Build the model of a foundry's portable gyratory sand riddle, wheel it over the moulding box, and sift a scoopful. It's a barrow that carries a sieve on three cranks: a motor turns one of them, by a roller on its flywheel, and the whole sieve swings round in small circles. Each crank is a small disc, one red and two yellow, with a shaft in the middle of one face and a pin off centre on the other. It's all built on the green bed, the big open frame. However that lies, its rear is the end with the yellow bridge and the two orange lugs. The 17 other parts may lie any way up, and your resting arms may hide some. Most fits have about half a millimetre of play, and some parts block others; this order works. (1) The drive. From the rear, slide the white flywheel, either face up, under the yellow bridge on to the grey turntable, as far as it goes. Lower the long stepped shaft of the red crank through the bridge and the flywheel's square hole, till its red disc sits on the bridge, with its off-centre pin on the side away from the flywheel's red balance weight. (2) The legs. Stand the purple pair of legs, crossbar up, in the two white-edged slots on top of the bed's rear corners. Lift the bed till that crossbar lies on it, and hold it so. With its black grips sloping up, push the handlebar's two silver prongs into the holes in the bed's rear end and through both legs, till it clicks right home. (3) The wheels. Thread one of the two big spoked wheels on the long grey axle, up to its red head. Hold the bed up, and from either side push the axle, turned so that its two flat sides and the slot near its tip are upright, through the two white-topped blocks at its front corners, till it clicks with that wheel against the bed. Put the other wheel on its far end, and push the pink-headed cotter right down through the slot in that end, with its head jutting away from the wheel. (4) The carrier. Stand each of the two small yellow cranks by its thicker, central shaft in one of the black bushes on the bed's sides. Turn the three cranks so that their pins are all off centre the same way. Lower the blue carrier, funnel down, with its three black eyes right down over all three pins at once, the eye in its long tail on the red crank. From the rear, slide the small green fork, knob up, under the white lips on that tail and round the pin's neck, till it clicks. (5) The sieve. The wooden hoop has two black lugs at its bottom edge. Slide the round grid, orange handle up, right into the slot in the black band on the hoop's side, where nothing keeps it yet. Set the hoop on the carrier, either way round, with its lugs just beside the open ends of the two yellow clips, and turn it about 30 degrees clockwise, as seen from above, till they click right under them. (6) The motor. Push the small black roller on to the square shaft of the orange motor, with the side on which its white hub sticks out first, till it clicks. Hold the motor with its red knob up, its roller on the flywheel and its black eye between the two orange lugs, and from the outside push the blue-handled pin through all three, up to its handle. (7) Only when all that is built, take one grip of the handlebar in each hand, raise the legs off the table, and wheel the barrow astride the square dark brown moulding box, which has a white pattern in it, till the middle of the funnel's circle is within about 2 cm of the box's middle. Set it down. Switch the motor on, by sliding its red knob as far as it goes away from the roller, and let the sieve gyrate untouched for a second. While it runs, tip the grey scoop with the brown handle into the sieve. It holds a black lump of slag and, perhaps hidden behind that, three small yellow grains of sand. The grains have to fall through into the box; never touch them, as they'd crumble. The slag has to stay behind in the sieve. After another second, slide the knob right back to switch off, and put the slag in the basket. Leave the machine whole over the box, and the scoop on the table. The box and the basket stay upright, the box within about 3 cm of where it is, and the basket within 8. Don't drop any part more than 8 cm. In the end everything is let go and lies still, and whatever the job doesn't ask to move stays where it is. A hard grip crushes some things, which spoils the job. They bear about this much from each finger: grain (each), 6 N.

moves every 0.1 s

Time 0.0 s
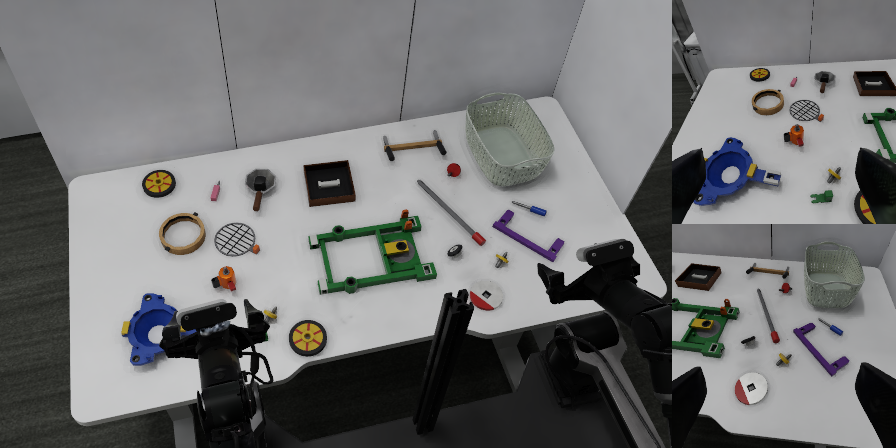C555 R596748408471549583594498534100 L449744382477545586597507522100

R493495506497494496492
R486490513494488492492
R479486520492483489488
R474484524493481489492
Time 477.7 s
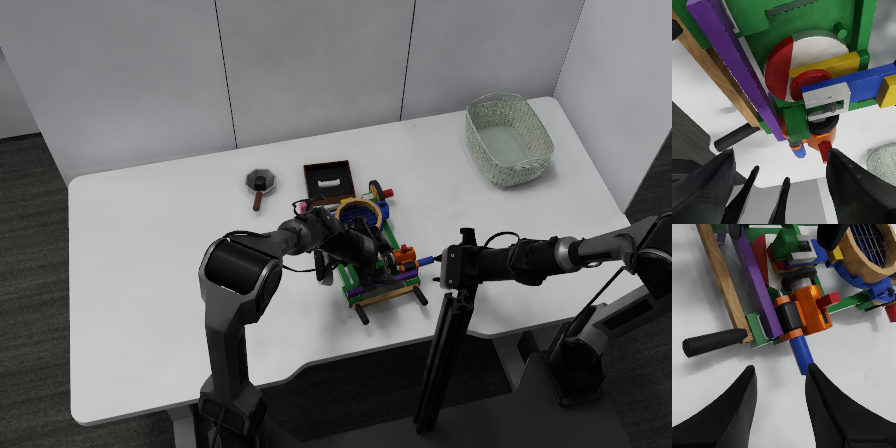C555 R547788427445574539506458590032 L523785426559579516493485599058

R500497494482520504500 L490484486514520507495
R500496494482520504500 L491484485514520507492
R500497493482519504500 L492484485514521508494
R500497493482519503505 L492484484514521508493
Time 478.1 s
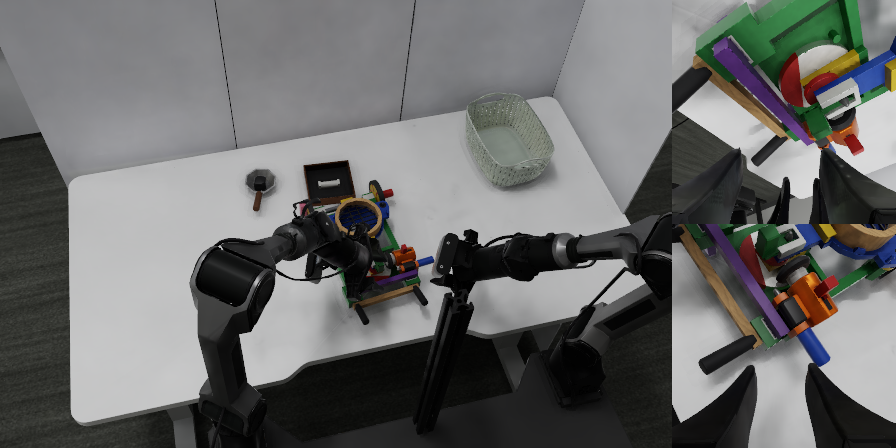C555 R547788425450579535527476593033 L519785421554583513518474595049

R500497493482519503505 L492485484514521508495
R500497493482519503500 L492485485514521508493
R500497493482519502500 L492486485514520508494
R500498493482519502500 L491486485514520508500
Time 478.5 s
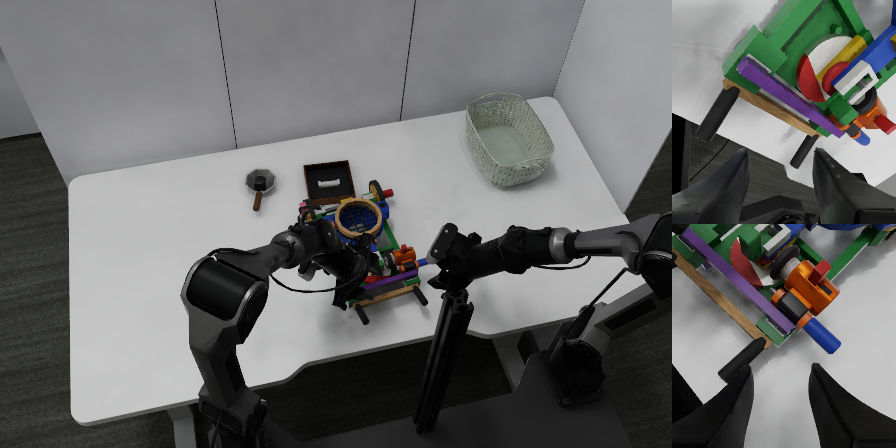C555 R546787423455584529546494588036 L515784414546588511542467584040

R500499492482519502500 L491486485514520507500
R500500492481519501500 L491486486514521507500
R500501492481519500500 L491487486514521508500
R501501492481518500500 L491488486514520508500
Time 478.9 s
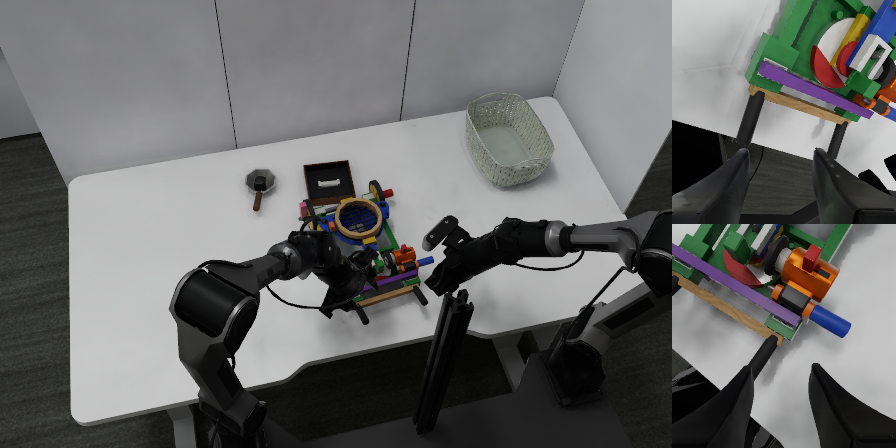C555 R545786421458588523561509579036 L512784409541591512561463570040

R501501492481518500500 L491490486514520508500
R501501492481518500500 L492492489513518507500
R501501493481519499500 L494493491511516506500
R501501494483517499500 L497496496509510503500
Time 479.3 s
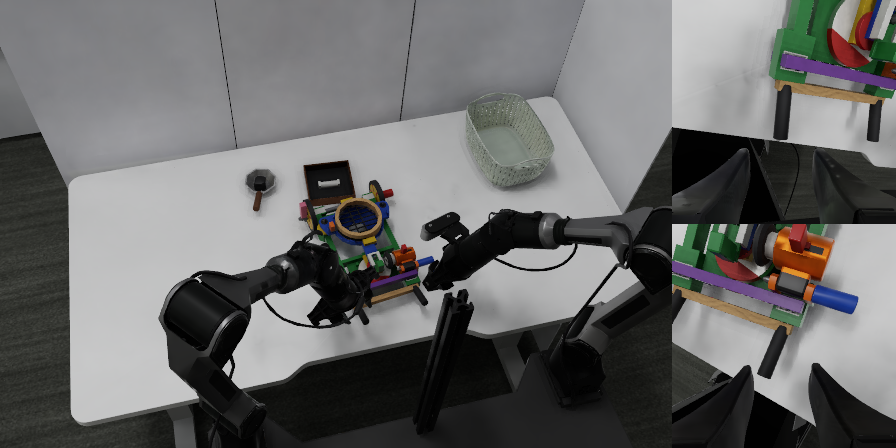C555 R545786419462592512577524560036 L508786402532594512580466549040

R502501495486513499500 L500497501507505500500
R502501496490510499500 L503497505506502498500
R502501496492508499500 L505496507506501497500
R501501496492508499500 L505496507505501497500
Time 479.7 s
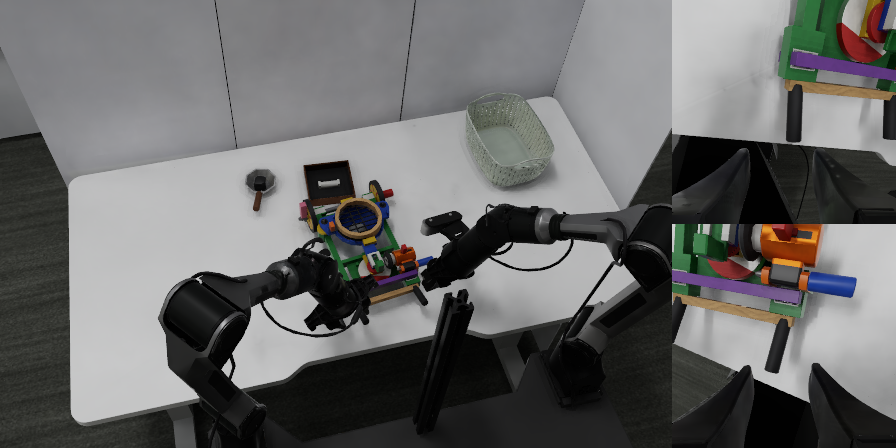C555 R545786418463593507583529548036 L507788401530594514583467546040

R502501497494506500500 L505495506504501497500
R501501496490509499500 L505492506504500497500
R501500495486513499500 L506490507504500496500
R501500494482517499500 L506490507503499496500
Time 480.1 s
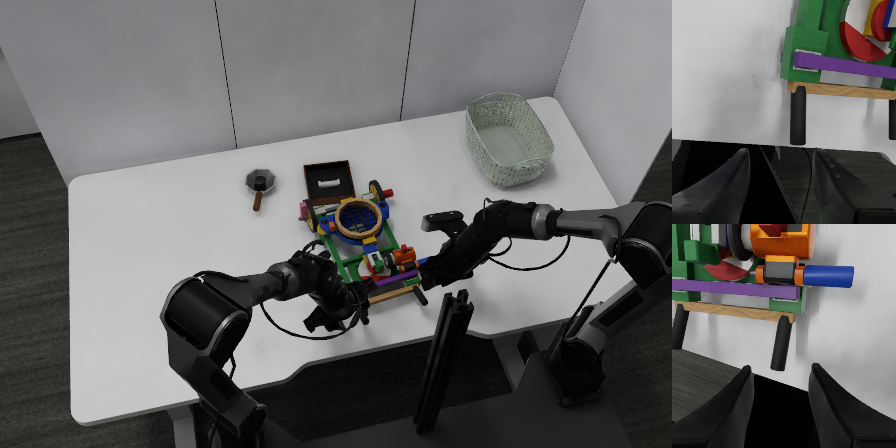C555 R544786418464593501587533537036 L506790401530594514584467544040

R501500493480518498500 L506489507503499496500
R501500494486512499500 L506489507503498496500
R501500495492506499500 L505490507503498497500
R502501496496503499500 L504491506503499497500
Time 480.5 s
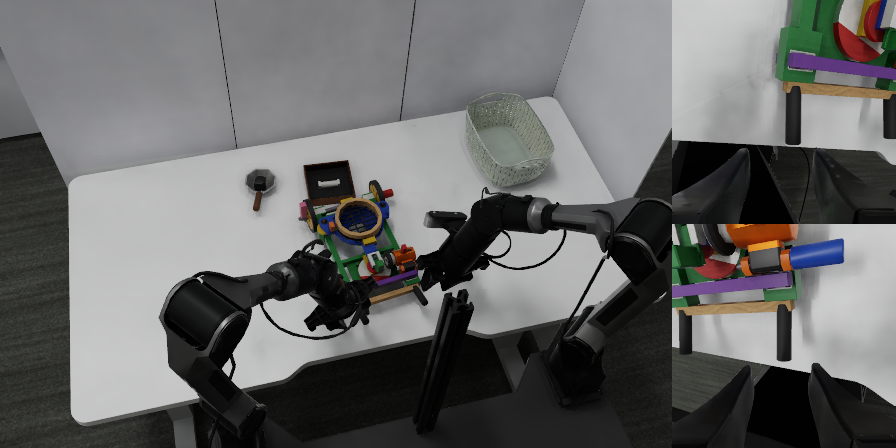C555 R544786416465593494591536521036 L507789402532594515583465543040

R502501498497502499500 L503493504502499498500
R501500498 L502496503
R501500498 L501498501
R501500499
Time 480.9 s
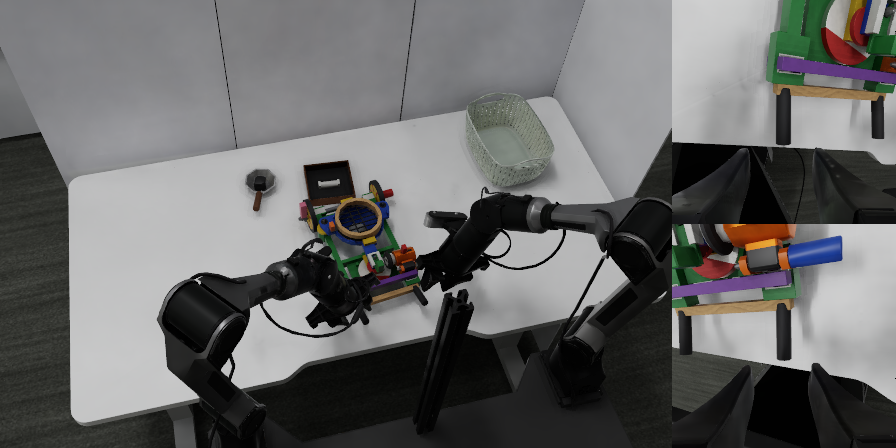C555 R544786416465593493591536520036 L508787403533593517582463543040

hold
hold
hold
hold
R497510499500500501500 L504509502
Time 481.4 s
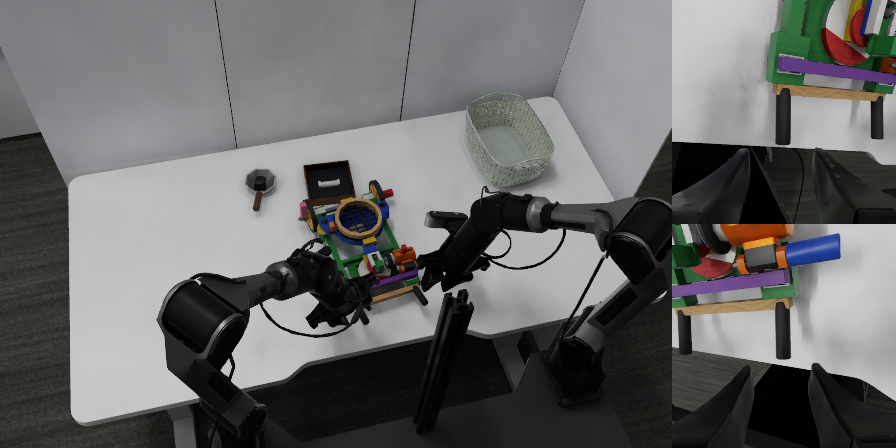C555 R544786416465593492592536519036 L508787403533593517582463544040

R495518498 L507516504
R495519498 L507517504
R496519498 L506518503
R496517498501498501500 L505517501
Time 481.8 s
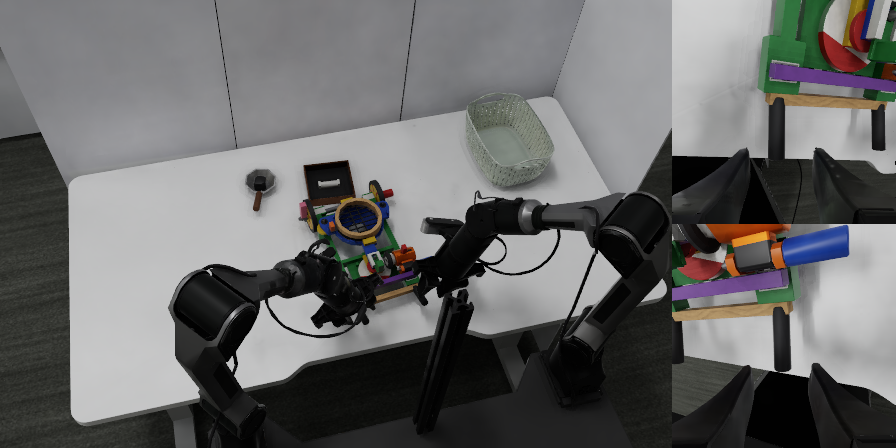C555 R543792415465593491592536517036 L510791405533593518581462544040

R496515498 L504516499
R497512498 L503514498
R498511498 L502514497
R498511498 L501514497
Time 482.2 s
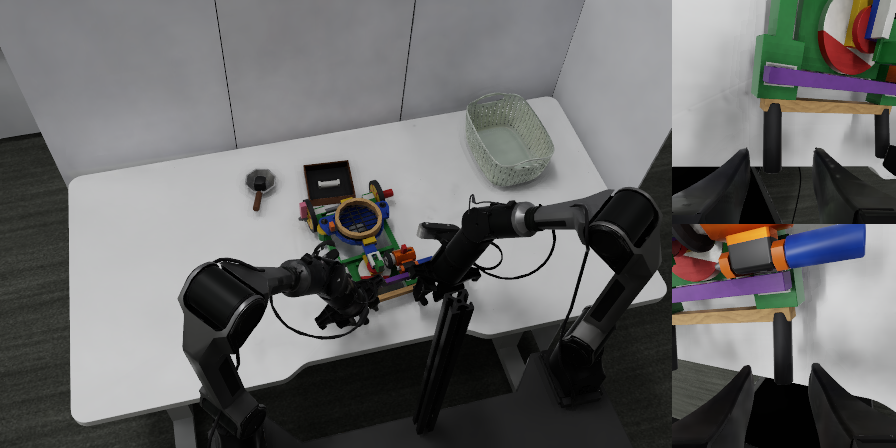C555 R541795415464593490591537518036 L512794406534592519581462544040

R498511498 L501514497
R498511498 L501514497
R499509498 L501512496
R500506499 L499509496
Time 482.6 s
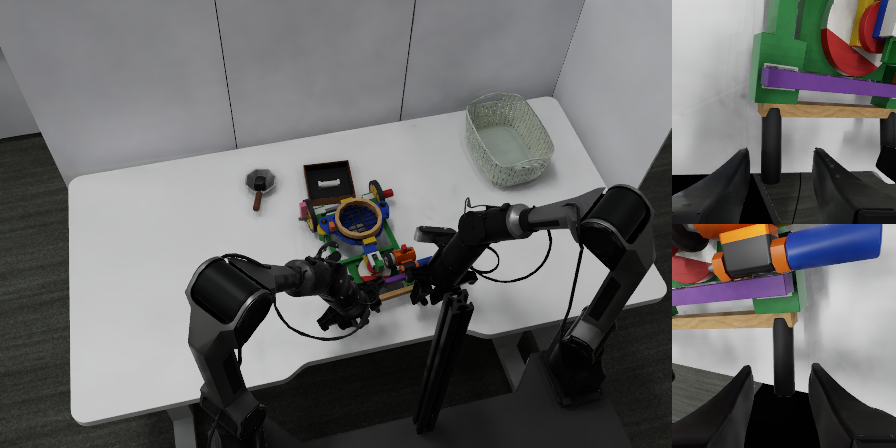C555 R540797415464593490591537518036 L513796407534592519581461544040

R501504499 L498507495
R502503498 L498507495498502501500
R502503498 L498506495
R502503499 L498506495
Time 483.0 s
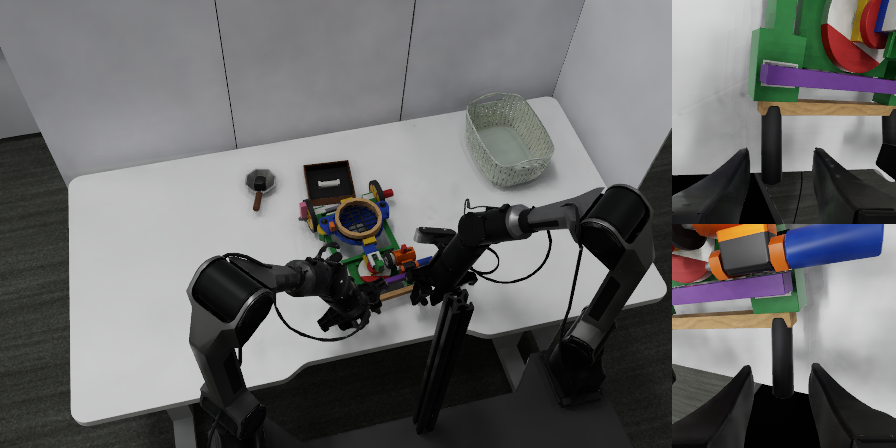C555 R540798415464593490591537518036 L513797406534592518582462543040

R501502499 L497505497
L498503498
L499502499
hold
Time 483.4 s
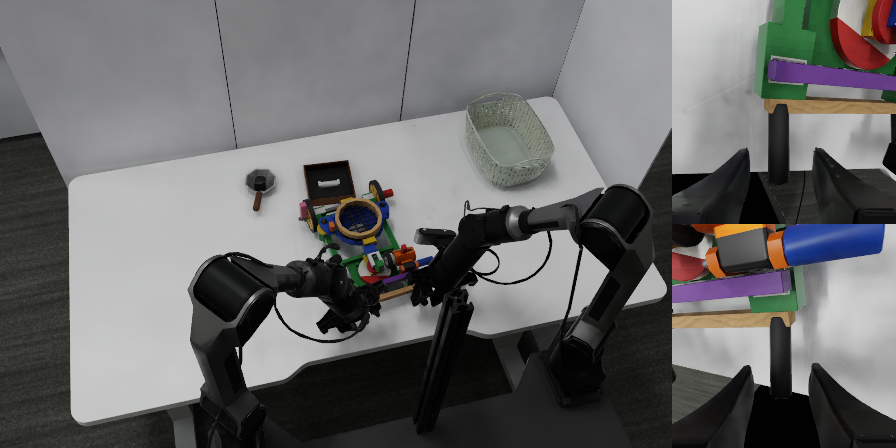C555 R540798415464593491591537519036 L513798405533593517582463543040

hold
hold
hold
R500500500500500500463 L500500500500499500460
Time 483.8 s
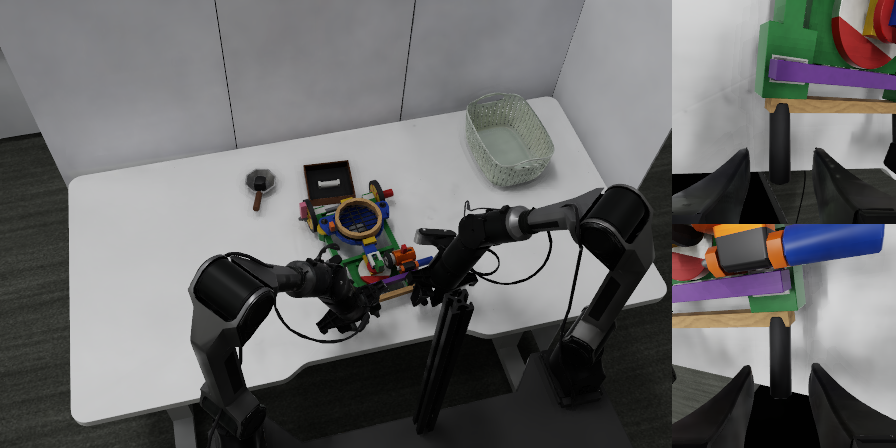C555 R540798415464593491591537519029 L512798405533593516582463543032

R500500500500500500463 L500500500500500500460
R500500500500500500479 L500500501500499500476
R500500500500500500487 L500499501500500500487
R500500500500500500487 L500499501500500500488
R500500500500500500487 L500499501500500500488
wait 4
R500496500498500500490 L500496500498500500490
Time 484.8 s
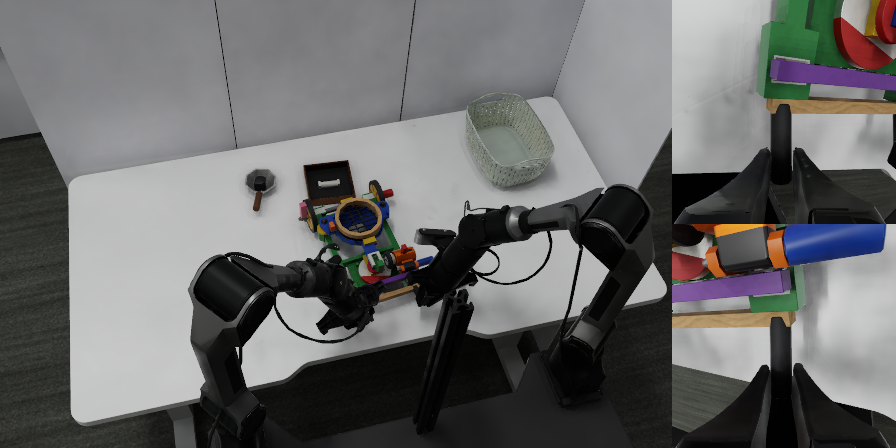C555 R540798415464593491591537519013 L512798405533593516582463543013

R500493500497500499490 L500493500497500499490
R501489501495500499490 L501489501496500498490
R501486503495499499490 L502486503495499498490
R505486511496496499490 L507487507496496498490
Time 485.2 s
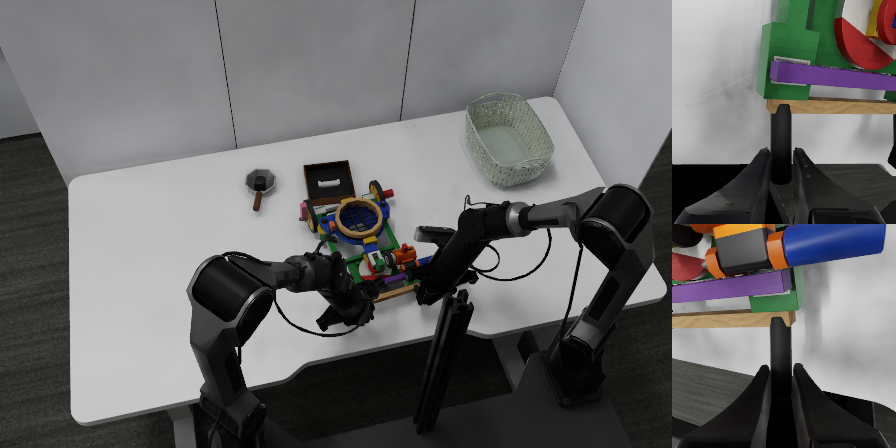C555 R541796415465593487591537518013 L513796405534593512582465545013

R509488518497493499490 L512488511497493498490
R511491524499492499490 L515492516499492498490
R511494528500491500490 L514495519500490498490
R504495528500493500490 L506496522500493499490
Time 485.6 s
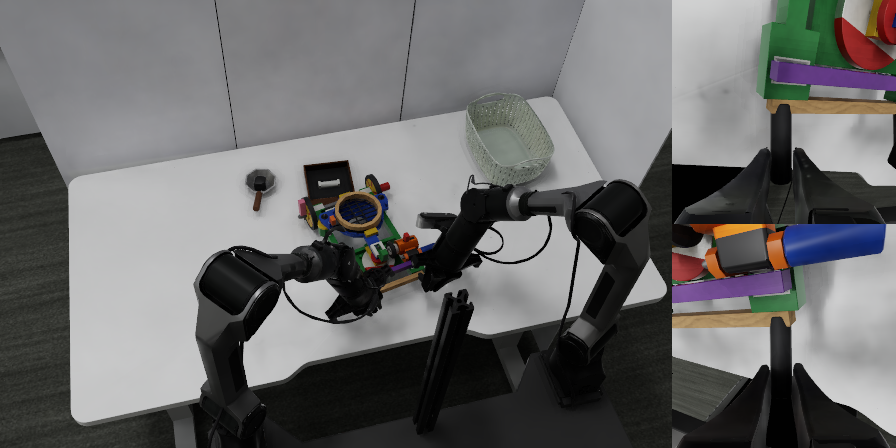C555 R544795421467593482590537524013 L516794410534593512578465552013

R497495527501495500490 L499497524500495499490
R488495521501500500490 L488497521501500499490
R482496514500504500490 L480497517501504500490
R479496507500507500490 L476497512500507500490
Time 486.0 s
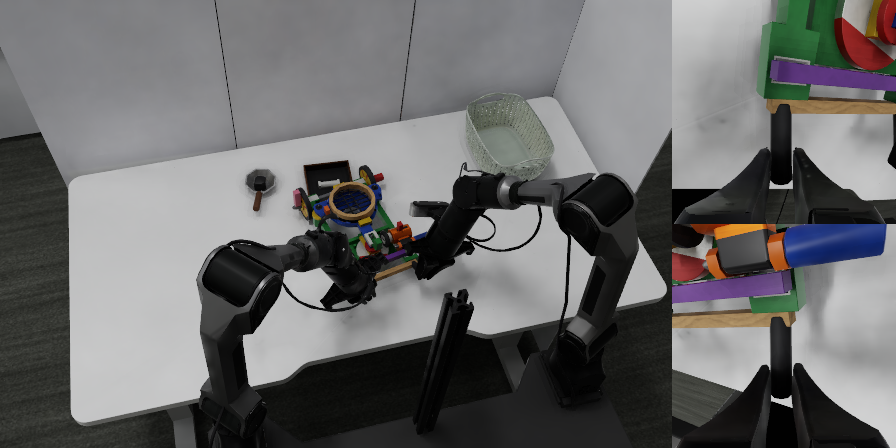C555 R540794428467593482590537523013 L513794416534593512578465551013

R477496503500509500490 L474497510500508499490
R478496506500508500490 L476497512500508499490
R480495511500506501490 L479497515500506499490
R485495519501504501490 L484497521501503499490
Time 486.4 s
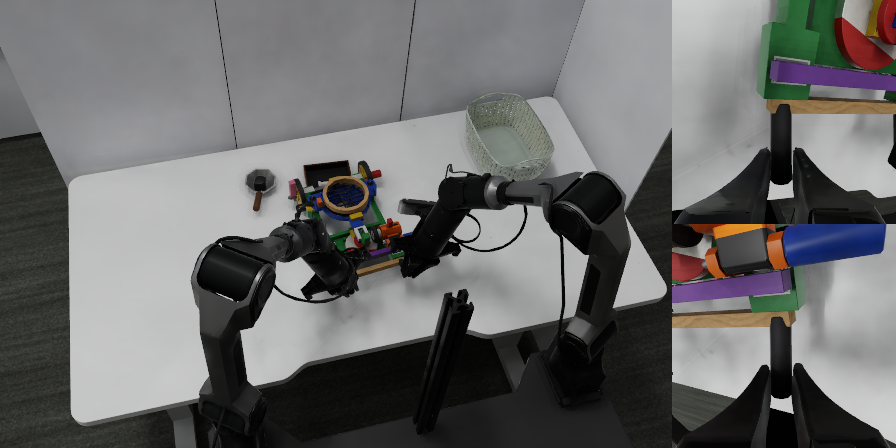C555 R533795429466593485592537515013 L505794420535593509583465544013

R488495525 L488497526
R490495529 L491497528
R491494531 L492496529
R491494530 L493495529
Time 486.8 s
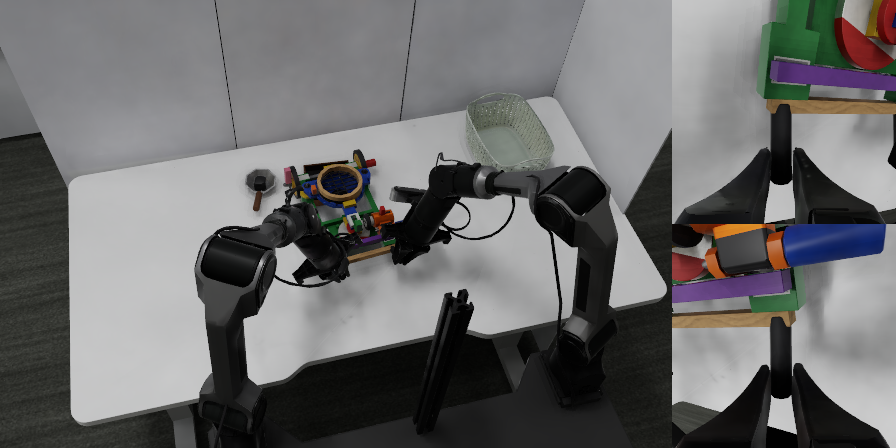C555 R529795437465593486592537514013 L501795429535593509583465543013

R491494530 L493495529
R491494530 L493495529
R492493529 L493495528
R494494520 L496495519
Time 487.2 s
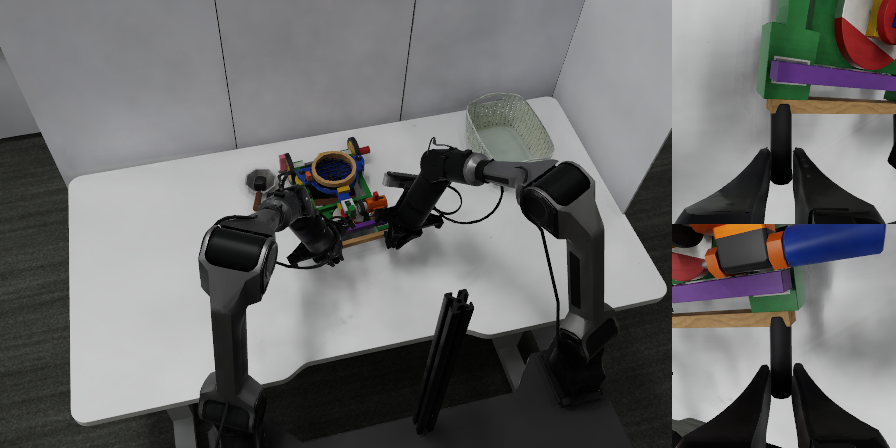C555 R527795447465593486592536514013 L498795438535593509583464543013

R495495517 L496496517
R495496516501499501490 L496497516501499500490
R495496516 L496497517
R496496513502499500490 L498497513502499500490
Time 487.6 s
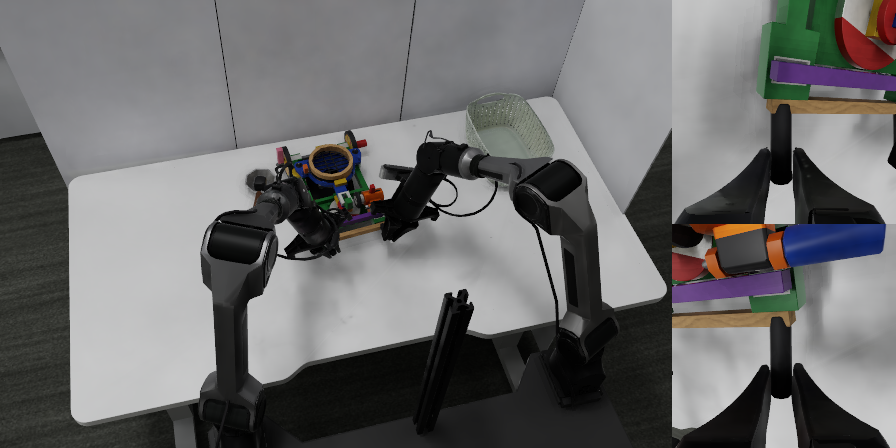C555 R525796451465593487592537515013 L497796443535593510583465543013

R497499509502500501490 L499500509
R499501507503500501490 L499502507503499500490
R499501507503500501490 L500502505503500500490
R499504505504499501490 L500505504504500500490
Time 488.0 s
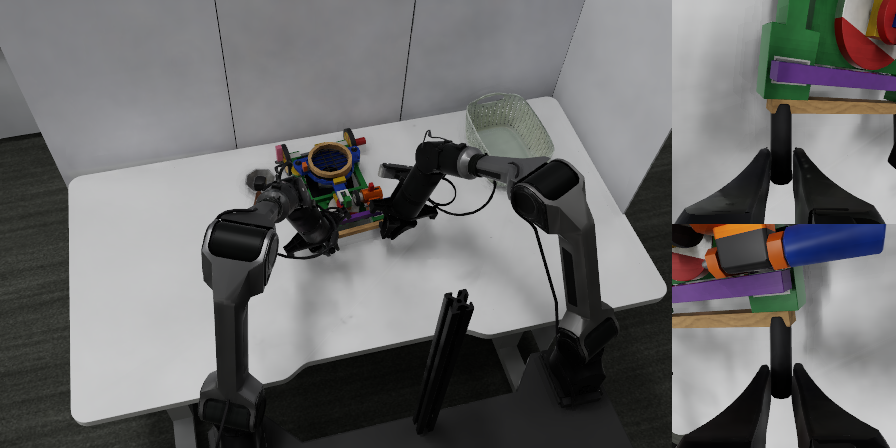C555 R525797453465593488592537515013 L496797444534593511583464542013

R500505504504499501490 L500506503505499500490
R500505502504500501490 L500506502504499500490
R500502502503499501490 L500503501503499500490
hold
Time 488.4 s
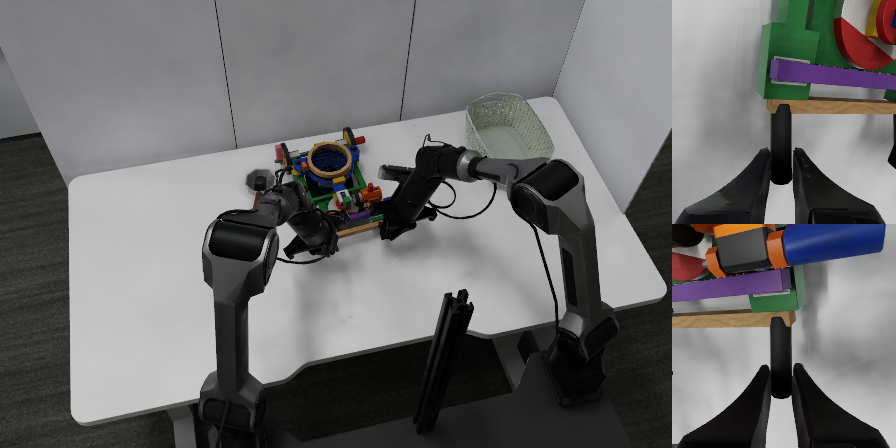C555 R524798453464593491591537516013 L496798445534593514584463541013

hold
hold
hold
hold
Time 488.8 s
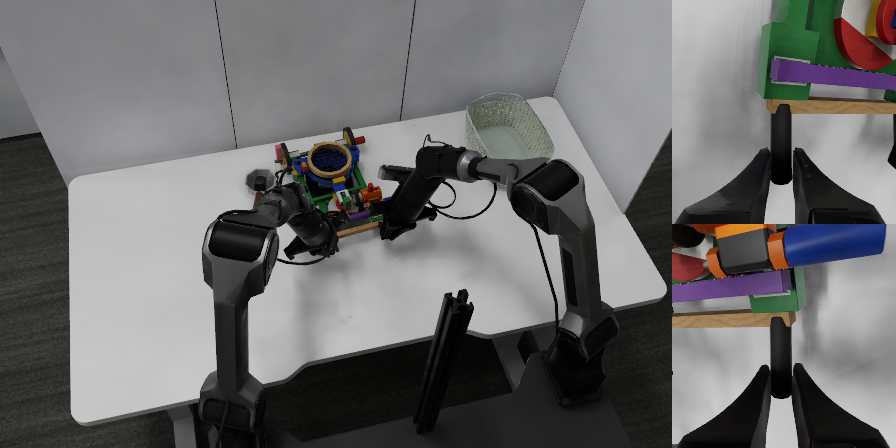C555 R524798454464593491591537517013 L496798445534593515583463541013

hold
hold
hold
hold
R500499500500500500520 L501500500500500500520
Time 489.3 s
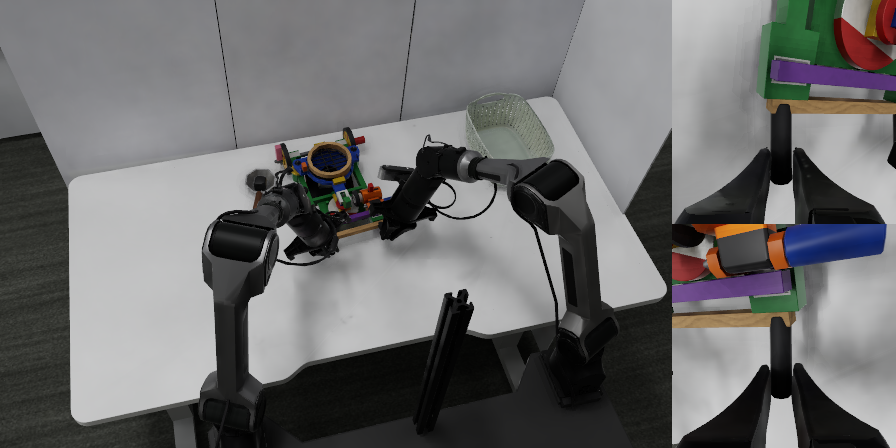C555 R525798453464593491591537518016 L496798445534593515583463541015

R500500500500500500520 L501500500500500500520
R500499500500500500514 L500500500500500500514
hold
hold
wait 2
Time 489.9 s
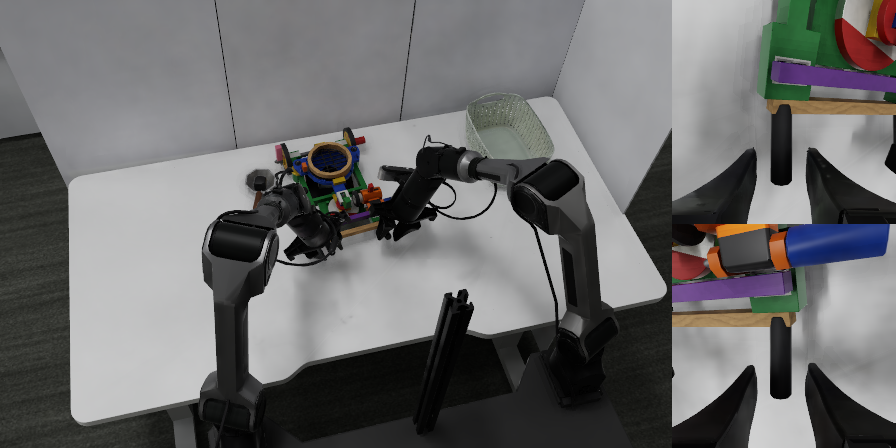C555 R525798453464593491591537518032 L496799445534593515583463542031

R502494501 L498494500
R505488502 L496488499
R509476503 L492476497
R513466504 L488466495
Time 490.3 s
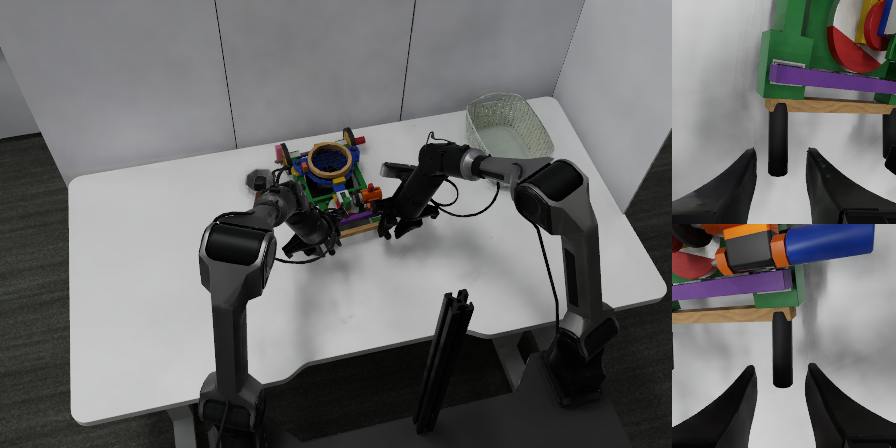C555 R526795453463592491591538517032 L495794445535592517582462542031

R511473504 L491474495
R507484503 L495485497
R501490507506499498500 L485496507502502499500
R498491512510499496500 L474501516505503497500
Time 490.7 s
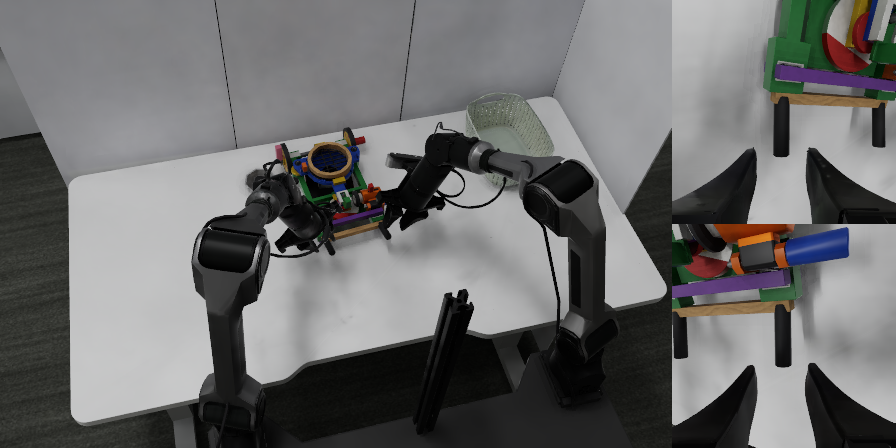C555 R528790454464593492591537517032 L491790445535592517582461542031

R496488516514499495500 L467502522507505495500
R493486518516499495500 L467504525508505494505
R492486520517499495500 L468504526508505493505
R492486520517499495500 L469504525508506493500
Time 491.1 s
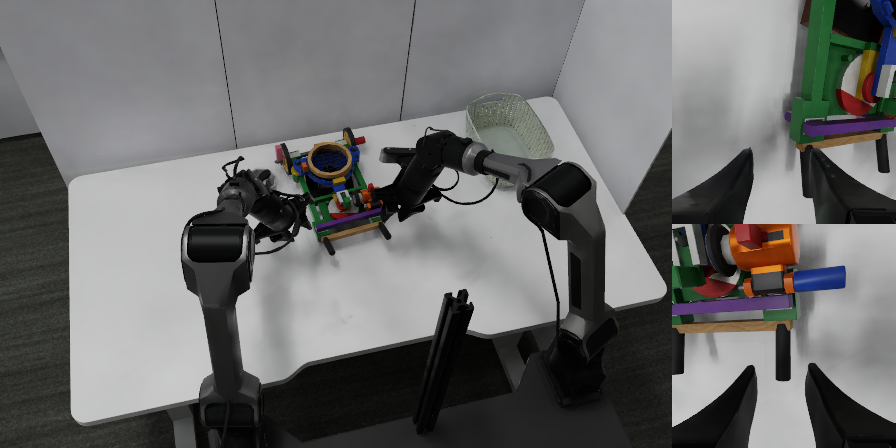C555 R526787458470595505593528523032 L479791453541588524580452536036

R492485520517499495500 L469504525508506493500
R491485520518499496500 L469504524508506493500
R491484521518499496500 L470503523508506493500
R491484521518499496500 L469503523508506493500
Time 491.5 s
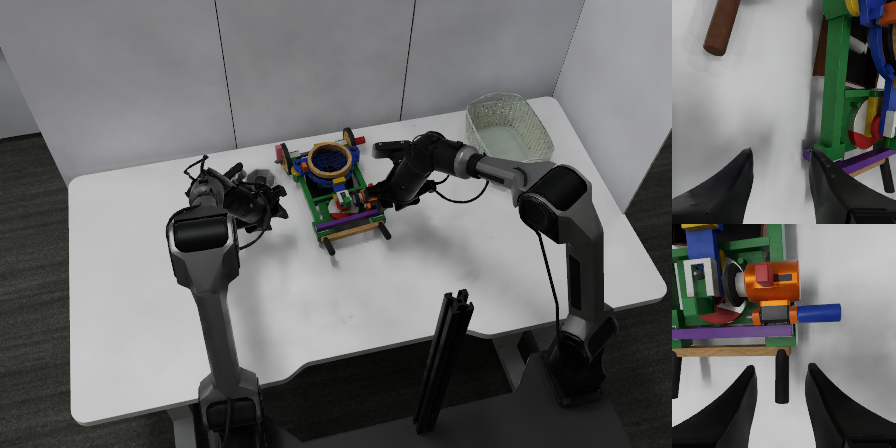C555 R525785462476595518594519527032 L468793461547583530578445529036

R491483521517499496500 L469503523508506493500
R491484520516499496500 L472503522507506493500
R493488515512499498500 L482501515505505495500
R493491513511499498500 L487500512504504495500
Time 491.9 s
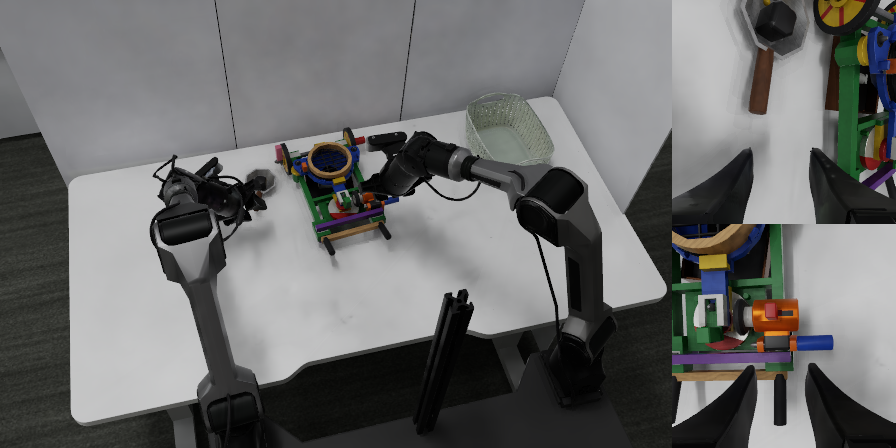C555 R523781467480593532595510530032 L457795468553577534575438522036

R494493512510499498500 L488500510504504495500
R494494511509499498500 L489500510504504495500
R493494511508499498500 L490500508503504496500
R493495510507499499500 L492499507503503497500
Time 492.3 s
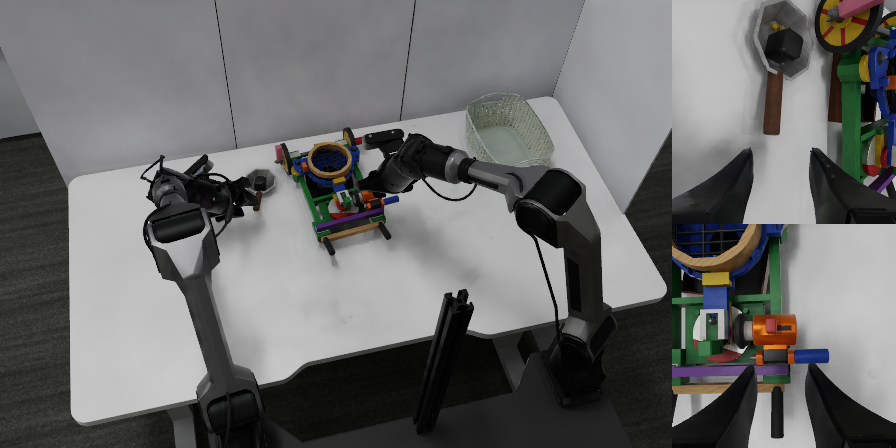C555 R522779470483590540595505531032 L452796472557574536574435518036

R494496508506498499500 L495499506503503497500
R495497507505498499500 L496499505502503497500
R495497507505498499500 L496498504502503497500
R494497507505499499500 L496498504502503497500
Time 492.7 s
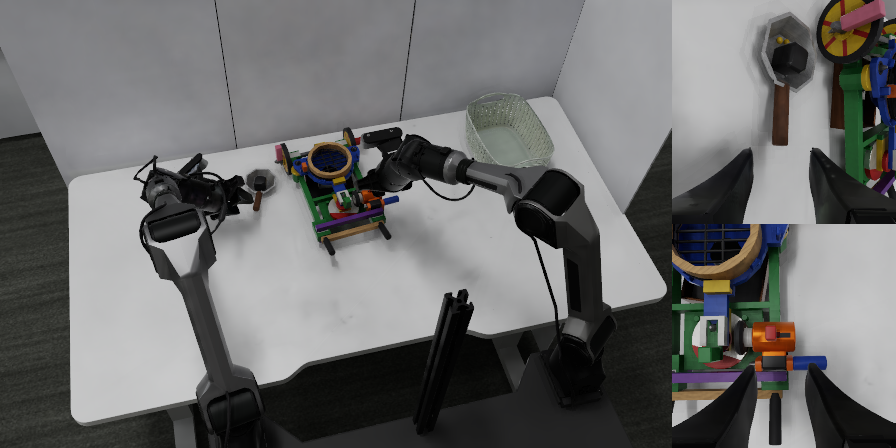C555 R522779471484589543595502531032 L450797474558572537573433516036

R494497507505499499500 L497498504502503497500
R494498506504499499500 L499498502501503498500
R495499505503499499500 L502498500501503498500
R496499504503499500500 L503498500501503499500
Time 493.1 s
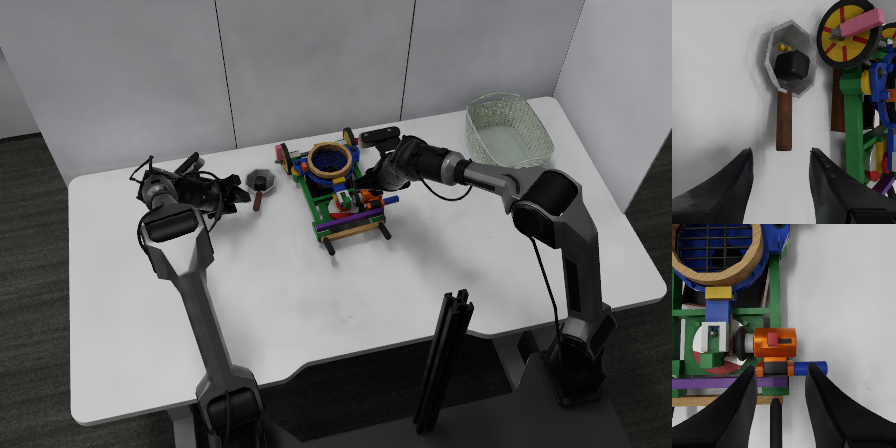C555 R521778472484588545595501531032 L448797475559571538572432515036

R497499504 L503498499
R497499504 L503498499
R497500503 L503498499
R498500502 L502499500
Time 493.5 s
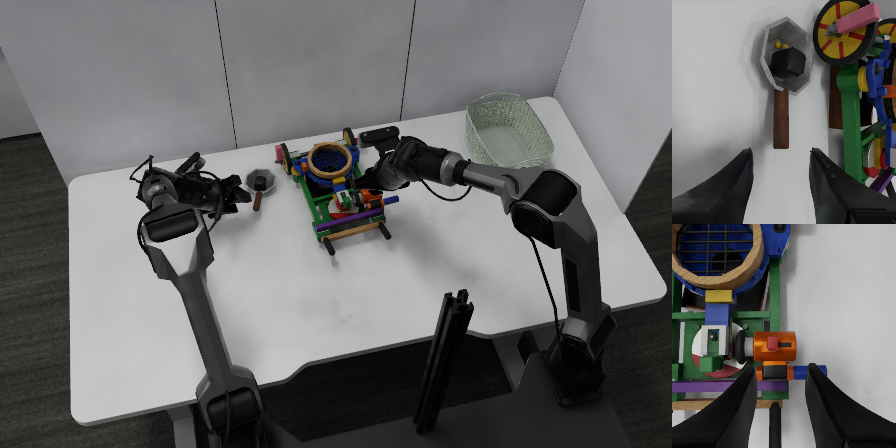C555 R521778472484587546595500532032 L449796474560571537572432513036

R498499501
hold
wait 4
L507507504
L514514508
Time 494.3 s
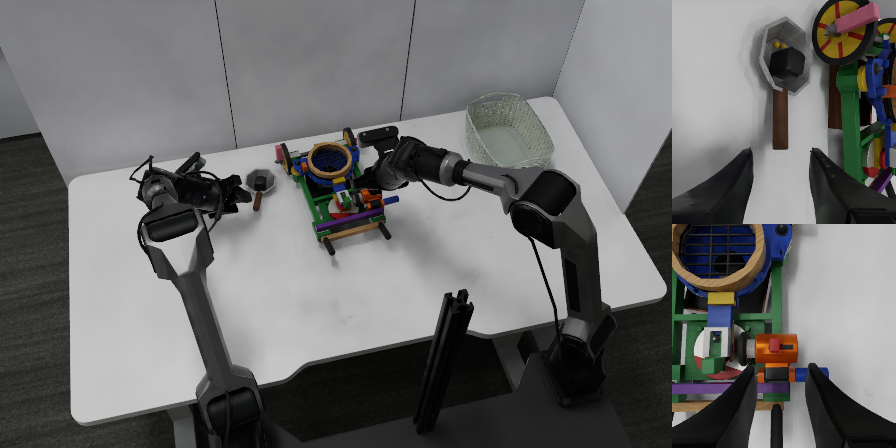C555 R520778473484587547595500532032 L450797475561570537571431513036

L516518510
L517519512
L513514511
L508511509
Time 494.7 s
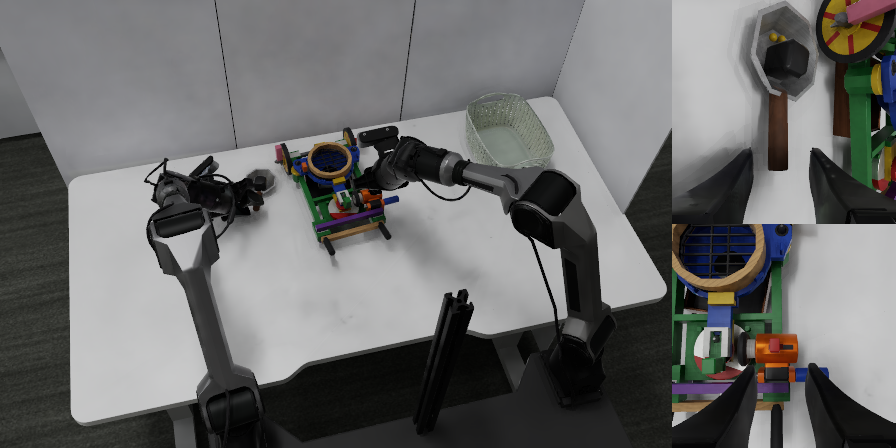C555 R520778473484587547595500532032 L455803477562570536571431513036

L505507507
L503506506
L502504505
L501502504
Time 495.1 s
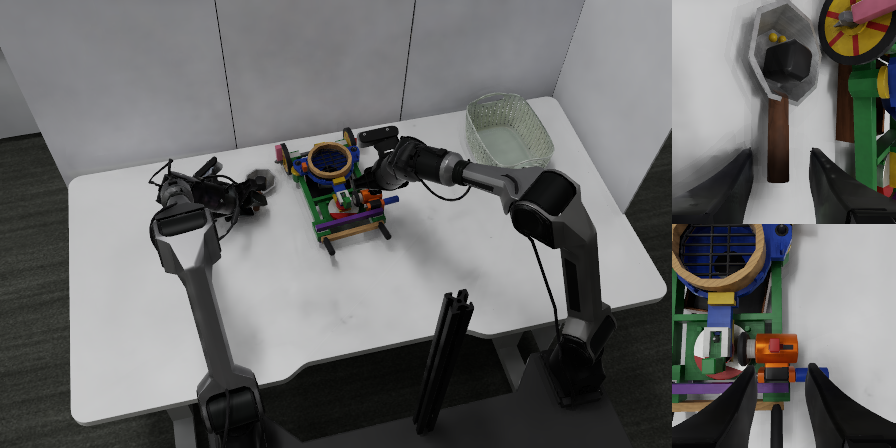C555 R520778473484587547595500532032 L457804478562570536571431513036

L500501503
L499501503
L499501503
L499501503
L500501502
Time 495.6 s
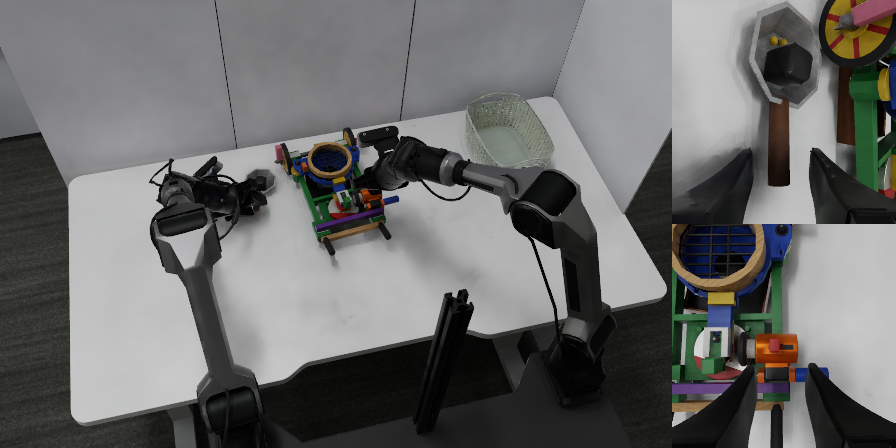C555 R520778473484587547595500532032 L456805479561570537571431513036

hold
hold
hold
hold
hold
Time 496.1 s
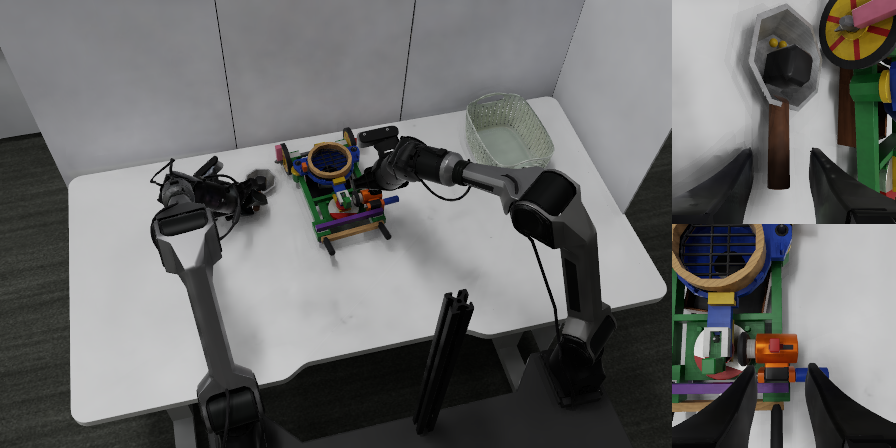C555 R520778473484587547595500532032 L456805479560571537572432513036

L500500500499500499464
L500500500499500499464
L500500500499500500479
L500499499500500500487
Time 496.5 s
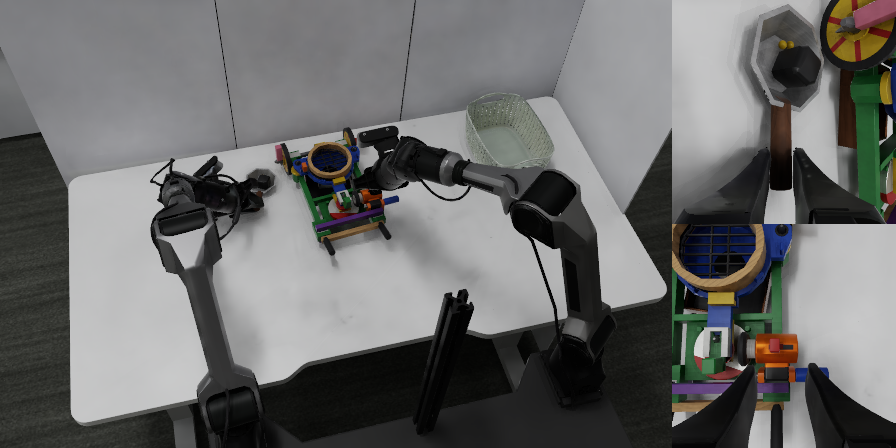C555 R520778473484587547595500532032 L456805479560571537572432513014

L500499499500500499487
L500500499500501500487
L500491499
L500482499
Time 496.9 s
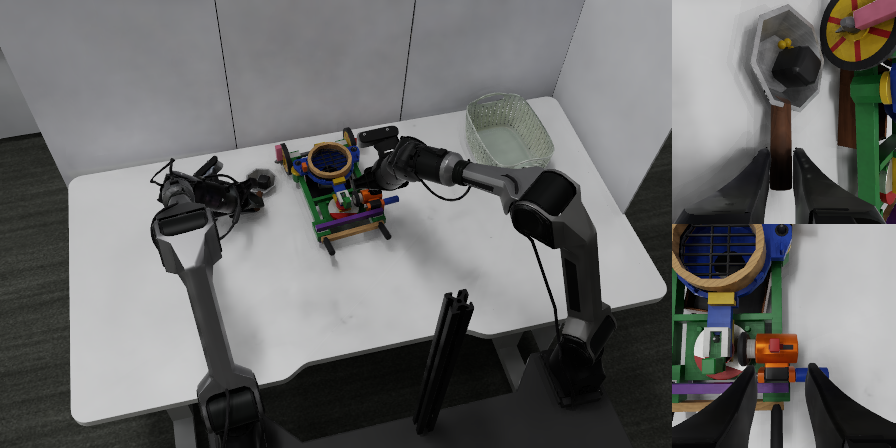C555 R520778473484587547595500532032 L457804479561570537571431514014

L500475499
L499469500
L499476501
L499485500
